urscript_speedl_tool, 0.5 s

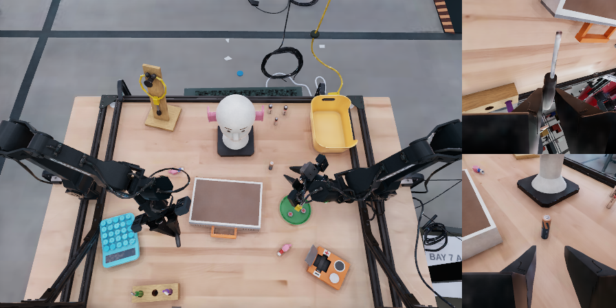R 180 966 359, -65 53 54, 63 -3 78, 30. L -172 921 163, 45 72 -52, 89 -39 23, 13. Camera 1031, -1 91 40, 100 1 0

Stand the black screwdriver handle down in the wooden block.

speedl(in_tool([0.000, -0.005, 0.013, -0.03, 0.03, 0.03]), a=5) # right
rq_move(160) # right
speedl(in_tool([-0.001, 0.000, 0.000, -0.01, 0.02, 1.81]), a=5) # left
rq_move(255) # left
